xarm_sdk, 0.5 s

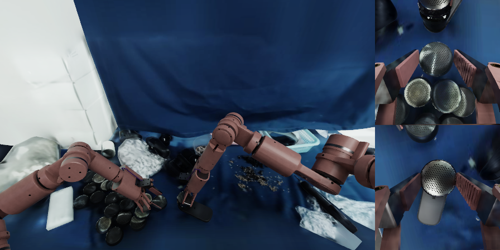R 423 3 65, 7 31 -95, 98 -22 0, 53. L 416 103 53, 3 -56 -82, -100 -5 0, 54. Base. Camera 54 -1 672, 80 -1 -60, -2 -100 -1
right.set_servo_cartesian([422.9, 2.5, 65.5, 179.9, -18.3, 77.4])
right.set_gripper_position(550)
left.set_servo_cartesian([416.3, 102.9, 53.4, -179.8, -34.5, -87.1])
left.set_gripper_position(560)
base.move(0.0, 0.0, 0.0)

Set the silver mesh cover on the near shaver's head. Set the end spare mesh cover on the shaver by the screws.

right.set_servo_cartesian([421.5, 1.6, 58.5, 180.0, -18.2, 77.4])
right.set_gripper_position(492)
left.set_servo_cartesian([416.1, 103.0, 53.4, -179.7, -34.5, -87.2])
left.set_gripper_position(506)
